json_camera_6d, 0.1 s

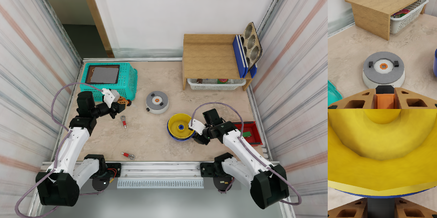R 177 144 943, -35 27 90, 50 -76 42, 18. L -191 -38 866, 75 -36 56, 62 68 -39, 14. Camera 960, -1 -48 -88
{"right": {"position": [0.177, 0.144, 0.943], "rotation": [-0.794, -0.594, -0.128, 0.500, -0.758, 0.418], "gripper": 0.018}, "left": {"position": [-0.191, -0.038, 0.866], "rotation": [0.240, -0.642, -0.728, 0.619, 0.679, -0.395], "gripper": 0.014}}

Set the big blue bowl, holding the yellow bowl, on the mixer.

{"right": {"position": [0.176, 0.130, 0.918], "rotation": [-0.794, -0.594, -0.130, 0.499, -0.759, 0.418], "gripper": 0.000}, "left": {"position": [-0.191, -0.038, 0.866], "rotation": [0.240, -0.641, -0.729, 0.619, 0.680, -0.394], "gripper": 0.000}}
